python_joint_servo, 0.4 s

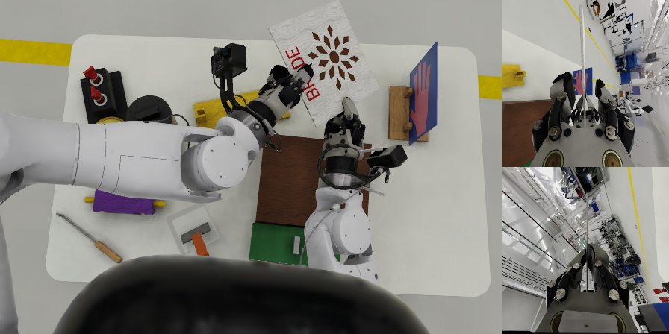R joints -97 -92 77 -102 25 -8 -12, 483 -160 247, 100 -3 -4, -2 53 -85, 3. L joints -1 -68 26 -101 -74 4 46, 503 -66 307, 79 -52 -33, 1 -52 85, 38. Camera 170 -9 1092, 20 2 -98, 8 -100 0
right.servo_j([-1.696, -1.605, 1.340, -1.789, 0.444, -0.146, -0.202])
right.gripper.move(0.003)
left.servo_j([-0.025, -1.184, 0.458, -1.771, -1.283, 0.064, 0.803])
left.gripper.move(0.038)

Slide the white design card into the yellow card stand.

right.gripper.move(0.000)
left.servo_j([-0.020, -1.192, 0.455, -1.763, -1.286, 0.065, 0.808])
left.gripper.move(0.000)
